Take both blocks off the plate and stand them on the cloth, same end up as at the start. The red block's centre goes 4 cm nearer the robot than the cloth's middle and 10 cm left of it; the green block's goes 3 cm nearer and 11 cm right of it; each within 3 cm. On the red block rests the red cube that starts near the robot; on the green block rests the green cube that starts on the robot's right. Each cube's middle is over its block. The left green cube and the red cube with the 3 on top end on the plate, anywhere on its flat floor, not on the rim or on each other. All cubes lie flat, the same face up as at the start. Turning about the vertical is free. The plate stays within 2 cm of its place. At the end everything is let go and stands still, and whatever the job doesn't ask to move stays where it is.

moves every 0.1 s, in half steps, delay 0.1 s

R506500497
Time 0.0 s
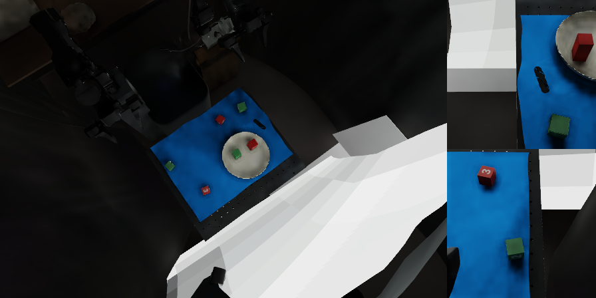C580 R427696297544565438419498441087 L528694367544563436418499443086

R519502490
R542504477
R565508469502500500500
R584514463
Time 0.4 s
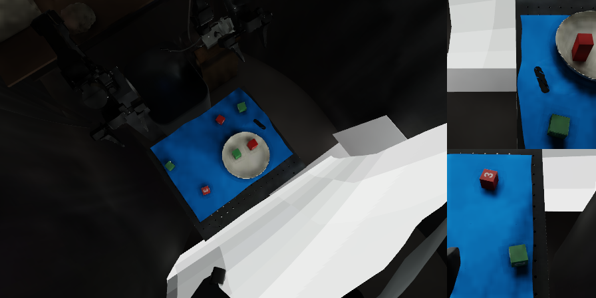C580 R434698293543565438419498441086 L528694367544563436418499443086

R605522463504498500500
R621532465
R636546471
R647558480502500498500
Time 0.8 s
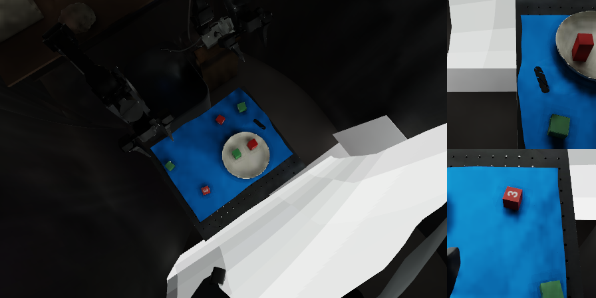C580 R458705286544567440420498440086 L528694367544563436418499443086

R652570494
R652580508
R645586521502498498500
R634590532
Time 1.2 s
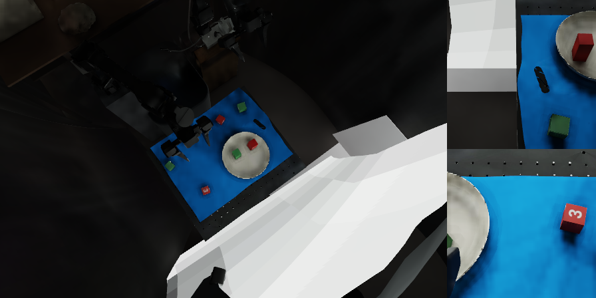C580 R488721287544567441420499439086 L528694367544563436418499443086

R619586537
R601582541498498498500
R581570540
R558552532
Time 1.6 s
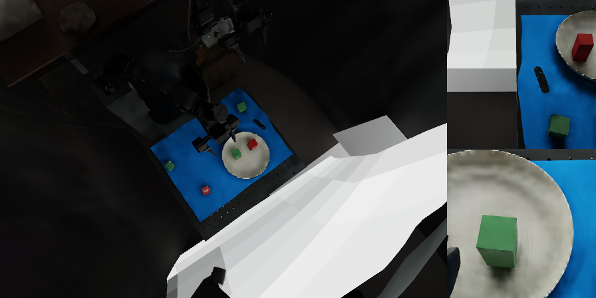C580 R508739296546567441422499438086 L528694367544563436418499443086

R532530519
R513510505
hold
hold
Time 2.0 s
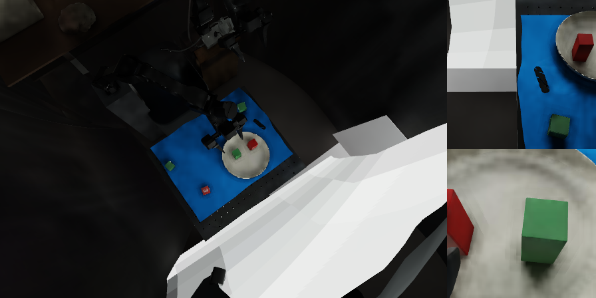C580 R512743298545567441421499438086 L528694367544563436418499443086

hold
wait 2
R506502495500500498470
R507512489500500500470
R509512487500500500483
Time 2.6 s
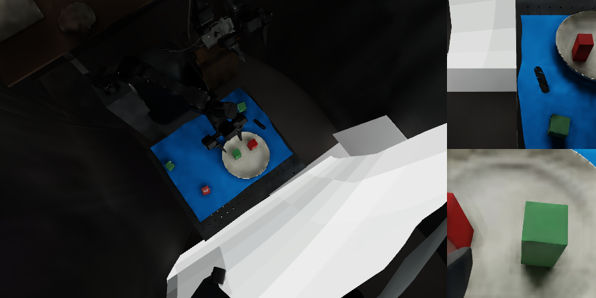C580 R513743297546566441421499438052 L528694367544563436418499443086

R509510487
R507510491
R505510491
R505508493
